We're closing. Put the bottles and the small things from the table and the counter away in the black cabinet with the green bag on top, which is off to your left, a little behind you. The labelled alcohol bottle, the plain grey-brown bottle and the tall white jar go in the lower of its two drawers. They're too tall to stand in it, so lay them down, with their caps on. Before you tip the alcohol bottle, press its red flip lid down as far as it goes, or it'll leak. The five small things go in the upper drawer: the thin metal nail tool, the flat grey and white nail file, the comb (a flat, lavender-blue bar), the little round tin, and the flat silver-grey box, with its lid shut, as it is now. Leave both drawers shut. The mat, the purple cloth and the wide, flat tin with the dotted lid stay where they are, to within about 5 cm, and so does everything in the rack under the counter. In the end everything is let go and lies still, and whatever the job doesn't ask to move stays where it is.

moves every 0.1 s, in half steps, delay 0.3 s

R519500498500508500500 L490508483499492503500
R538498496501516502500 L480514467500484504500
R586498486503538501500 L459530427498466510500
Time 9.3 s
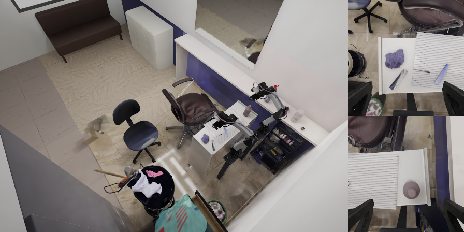C556 R714897578471589536580501560090 L605897494472589536578499563090

R627496474505556502500 L441536393500452518500
R655494458511572499500 L431544367499440525500
R663496448513580499500 L428548361498436529500
R660506436511584495500 L427550360497436532481
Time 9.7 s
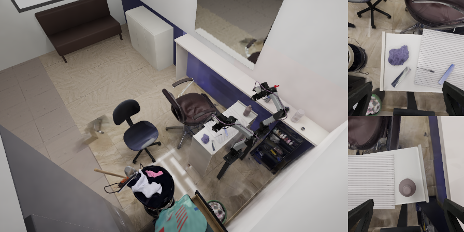C556 R722897579475588540586502551090 L602902487469590531571500571090

R656512433512586492500 L426548360498434534481
R649514426512586488500 L430546356496436539489
R643512424513588485500 L433542353495436542500
R636506423516588482500 L442538348494436545500
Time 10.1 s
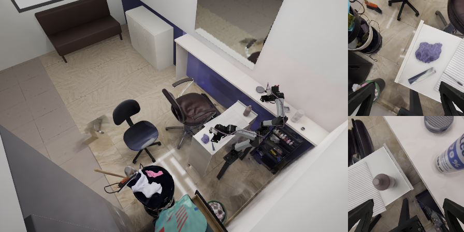C556 R752896570500583555600498502090 L593916460452587511535508593072

R633502420517588479500 L446530344492436548500
R626500416518588476500 L460524340491436551500
R626496414519586475500 L471518335489436552500
R626492412520586473500 L487510331485436553500
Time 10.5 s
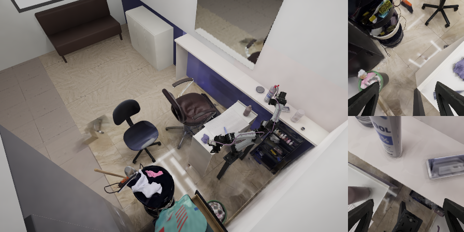C556 R771898557530579554591493459090 L589928438443582491503512599071

R633486411524586471500 L498506331483436554500
R635484416526578470500 L519502334482436555500
R639480419529572468500 L533498334479436554500
R616478441527554472500 L551488346475438556500
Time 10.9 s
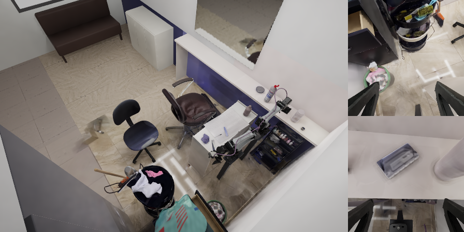C556 R793900540563570533554491416090 L590940410439570463460513591071

R594478465522536476500 L560478355473440555500
R557476489517516481500 L548466387475454549500
R532476498513508485500 L531454415474468543500
R516482501508504489500 L505446449476486533500
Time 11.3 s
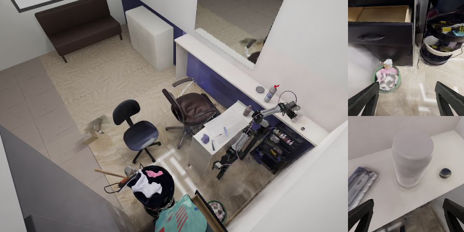C556 R811901527578561513520496402090 L602949386448559438428508569071

R508488503506502493500 L494450472481496525500
R505490502504500494500 L489460485488500517500
R505492502504500494500 L491472491492502511500
R504494503 L492478493494500510500
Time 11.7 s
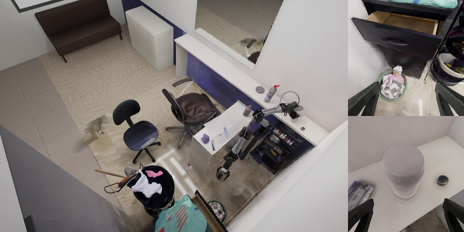C556 R814899527581558513517498402090 L607947376451547427418503557071

L493478494493500508500
L495482494494500507500
L496490497
L497494499
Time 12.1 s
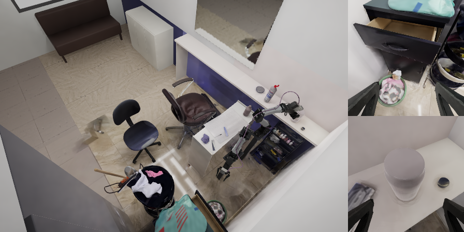C556 R815899528582556514517499402090 L607945376450544426418502557071

hold
hold
hold
hold
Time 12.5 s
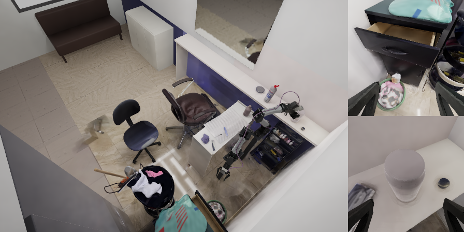C556 R815899528582556514517500402090 L606943375449541425418501557071

L499508489509498505500
L498516477517494512500
L492534446536488529500
L485542421550482545500
L478550402559478560500
L472554398562478570500
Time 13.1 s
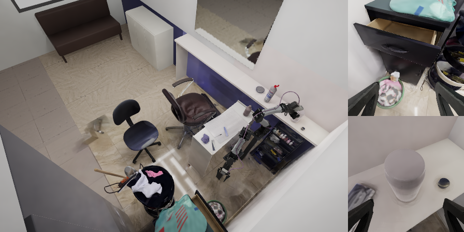C556 R815899528582556514517500402090 L607946374449545426416495555071

L468560400563480577500
L469564402563480578500
L475566405564480580500
L481568407565480582500
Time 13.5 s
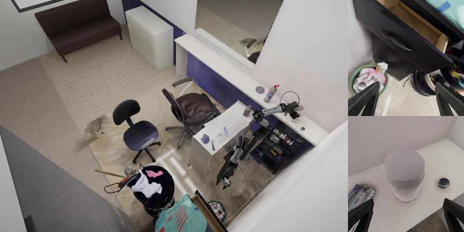C556 R815899528582556514517500402090 L606959355446554435417454532071

L487574416562482581500
L490580423562484579500
L488564446549490563500
L486546465538494548500
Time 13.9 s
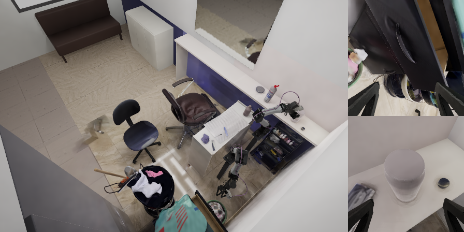C556 R815899528582556514517500402090 L604970340436551442435424505071

L482518486521500530500
L485506496510502517500
L493506503506502508500
L495510504506502504500
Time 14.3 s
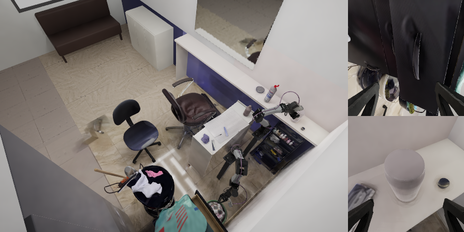C556 R815899528582556514517500402090 L604981330427543447461410480071

L495514504
L497514504
L497514504
L498512505
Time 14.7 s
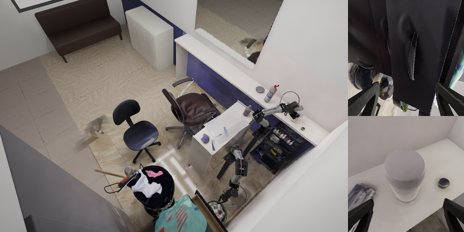C556 R815899528582556514517500402090 L603980330425541448466409478071

L500508504
L499506503
L499504503
L501504502
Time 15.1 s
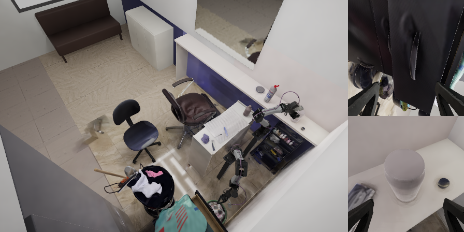C556 R815899528582556514517500402090 L603981330424541449466409477071

L501504502
hold
hold
hold
hold
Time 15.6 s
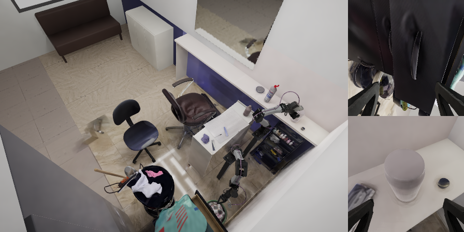C556 R815899528582556514517500402090 L603981330424541450466409476071

R508506503 L491504495
R516512506 L480508490
R535522512 L461516478498496501500
R553526519 L444524471
R569532520 L440526466500492500500
R578532521502502495500 L446524461500492500500
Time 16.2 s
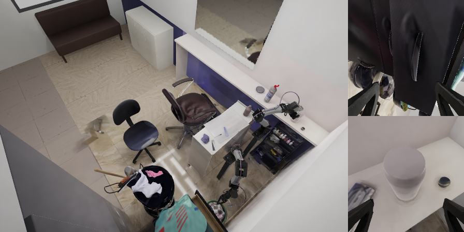C556 R815900528581557514517500402090 L602982329424541450466409477071

R575520518502502490500 L464518462498490501500
R571512515503502488500 L475518465500490500500
R554498512502502486500 L487518477502490499500
R543492511502500486500 L492514484502492499500
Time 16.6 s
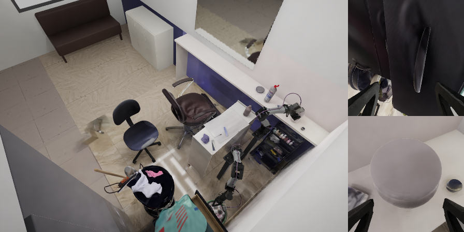C556 R825911530578562514517500402090 L590987324423540450466408478071

R528488507501500488500 L496508491502494499500
R519488507500500491500 L499504494
R513490505501500493500 L502502495
R511492506 L502502495
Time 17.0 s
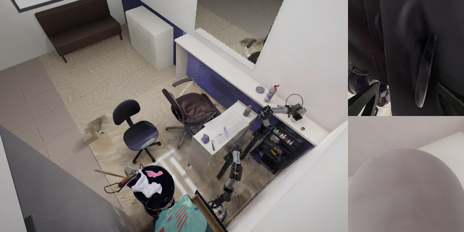C556 R830912531579559514517500402090 L588989322424540449467409477071

R511494504 L502502495
R509496505 L500500496
R509496505
R504498505
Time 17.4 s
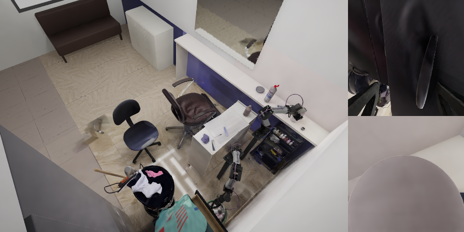C556 R831911531581557514517500402090 L588989321425541448467409476071

hold
hold
hold
R499500498500502500460 L500498500500500500460
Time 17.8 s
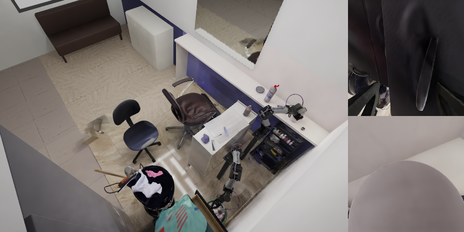C556 R832911532581556515518500402090 L588990321426541447467409476071

R499500498500500500460 L499494498500500500460
R500500500500500500460 L496490495500500500460
R500500500500500500460 L499500503507498497468
R500500500500500500460 L500502504511498495477
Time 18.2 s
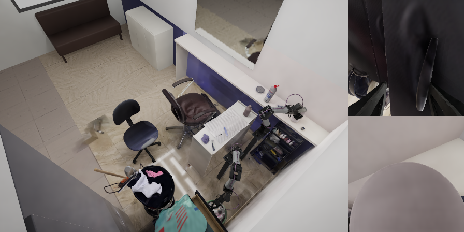C556 R833911532582556514517500401073 L588988320425540447468408477042

L503506505514496493488
L501506506515496495488
L500504504515496495488
L502504504516496497490
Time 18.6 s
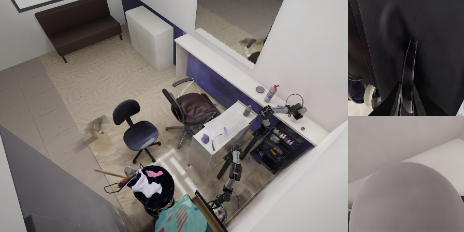C556 R833911532582556514517500401074 L586985319424536446468407483013

L502504504514496498490
L503504505514496498490
L503504505514496498490
L503504505514496498490
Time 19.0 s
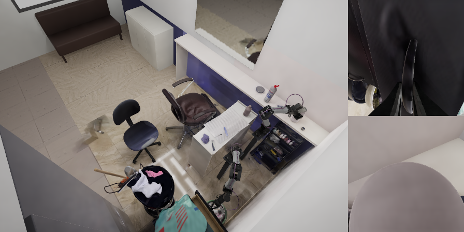C556 R833911532582556514517500401074 L586985319424537446467407483013

L503504505514496498490
L503504505515496499490
L503504505513496500490
L503504505512498503490
L503504505511498504490
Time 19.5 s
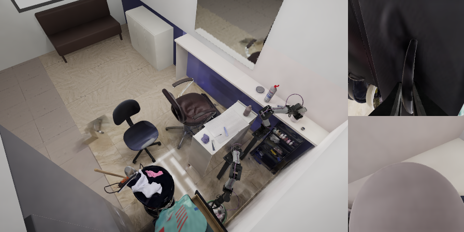C556 R833911532582556514517500401074 L586985319425539446466408482013

L503504505511498504490
L503504505509498505490
L500504504509498505490
L500502504507498506490
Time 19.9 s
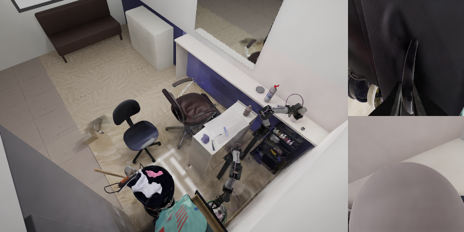C556 R833911532582556514517500401074 L586985319426541446464409480013

L498502505507500506490
L500502504507500506490
L498502505507500506490
L496502506506500504490
L496502506
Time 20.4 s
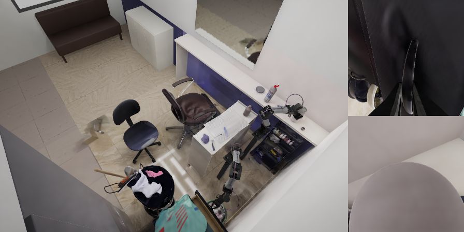C556 R833911532582556514517500401074 L586985319426541446464409479013

L498502505
L500502504
L500502504
L498502505
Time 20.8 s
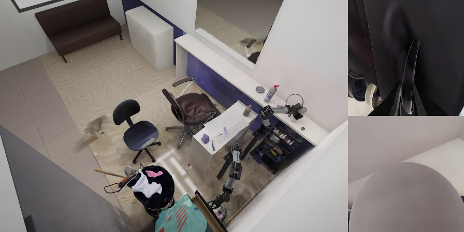C556 R833911532582556514517500401074 L586985319426541446466409477014

L498502505
L498502505
L500502504
R500490500 L504502509
R500480500 L510502511
R488454512501494502490 L533502529
R476430524501490502490 L553502542
R442418560502474499490 L583502563
R413420587504460498490 L598502573496506500490
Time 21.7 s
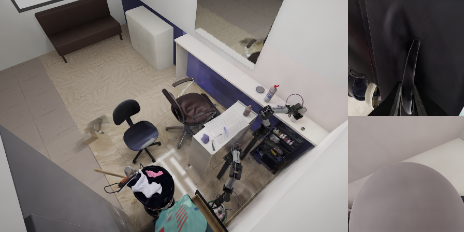C556 R832911532581557514517500401074 L588985320427541446466409476014

R378438602504448500490 L605502577496508500490
R361448603504442500490 L604502575494508501490
R349456597506436499490 L584502562494508501490
R344462591509432500490 L570502551493508499490
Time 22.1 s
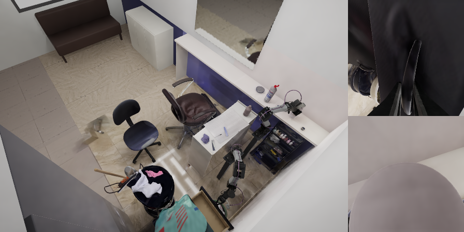C556 R824902542578558526532500405074 L601985329428542445467409474014

R338464578513430499490 L553502537493508499490
R335464571514426498490 L541502531492508497490
R328466561514422498490 L529502519492508497490
R327472550515420499490 L519502513492508497490
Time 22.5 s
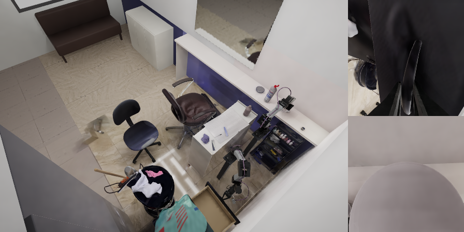C556 R797897561561556556567502426074 L617985340427542446468409473015

R324478539514418502490 L515500508492508497490
R325484532515416504490 L515500508492508497490
R324490521513416505490 L518498509492508497527
R323490515513416505490 L521496512492508497527
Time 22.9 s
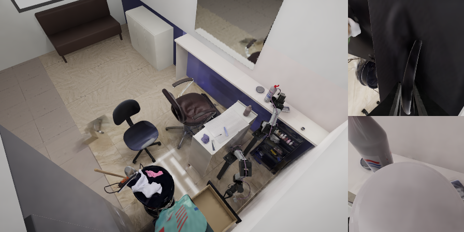C556 R772893570534550579591504459074 L618985341427541446468409473015

R325490509513418505490 L538488520486508493521
R328490506516420506490 L546468505466510483500
R332500500513426505490 L550464499458510478500
R331512498511430504490 L547456487449512476500
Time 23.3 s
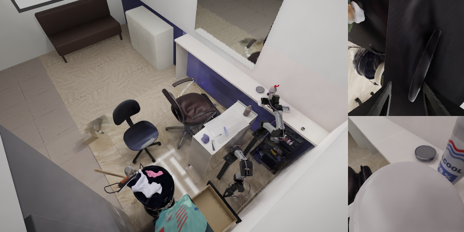C556 R741895574490549586599506508074 L620987347424543451476412460040

R336526491509436500490 L531462472445514473500
R344536487509442500490 L518472467444514471500
R358552480511450499490 L512478464444514471500
R367560476511454499490 L513478461443512469500
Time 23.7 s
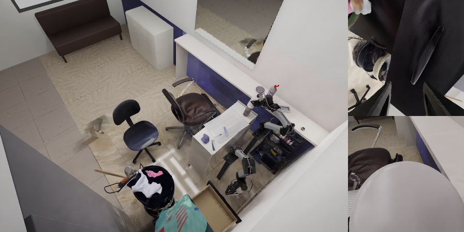C556 R713901571453550573586506551074 L626985352423543453480414453040

R384576475511460499490 L512478459443512469500
R399586477511466499490 L513478456443512469500
R423590486513476505490 L513478456444512471500
R439590493514482507490 L512480459450510473500
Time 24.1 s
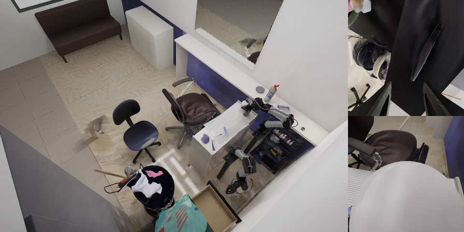C556 R690918565438558552567505575074 L626984353423543454480414453040

R459566506517492512490 L510484469456510477500
R466542516517496518490 L507490481466508479500
R468510522519498522490 L504494489473508484500
R471494523518498520490 L503496496481508487500
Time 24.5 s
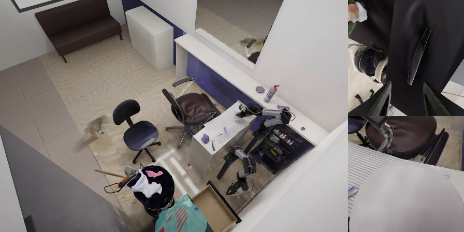C556 R681945559437566540555502583074 L627983349424542450475410464040

R483500515512498512490 L500498500484508490500
R489502510508498507490 L501500502490506494500
R494502507505500502490 L501502502494504496500
R498502505
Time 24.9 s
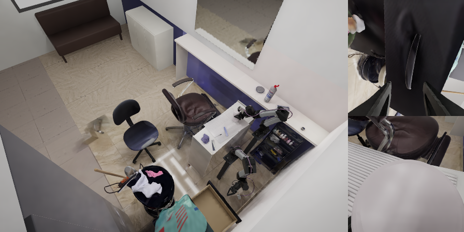C556 R678948560432559543555502584074 L628982348425541447470409472040

R500502504
R499502503 L497502504
L497502504
L497502504
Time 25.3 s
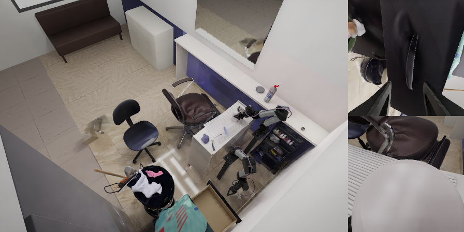C556 R678948561431557544555501584074 L628982348426541447467409477040

L497502504
L497502504
L497502504
L497502504
